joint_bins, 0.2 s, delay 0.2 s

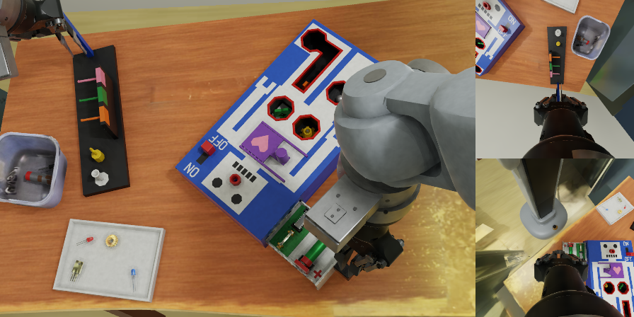R joints 24 46 -97 104 8 1 -53, 323 -162 53, -20 18 -96, 63 78 1, 10. L joints -38 -57 109 -86 20 -8 43, 625 233 131, 40 10 -91, -24 97 0, 16. Camera 152 -199 850, 36 21 -91, 8 -98 -19

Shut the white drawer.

126 128 126 128 125 127 130 24 128 128 128 128 128 128 128 41
